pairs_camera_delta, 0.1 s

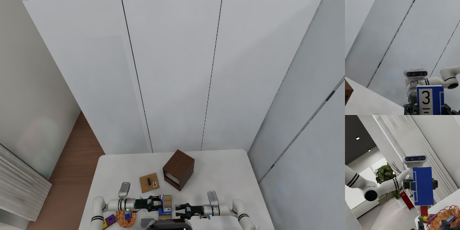R 31 525 956, -100 4 0, -1 -28 96, 32. L -64 471 941, 100 -4 0, 1 28 -96, 42. Camera 1271, -3 -69 -72

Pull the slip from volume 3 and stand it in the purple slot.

R: position x=+0 y=+0 z=+0 grip=-1 | L: position x=+0 y=-2 z=-2 rotation rx=+0.3 ry=+0.3 rz=-0.2 grip=-12
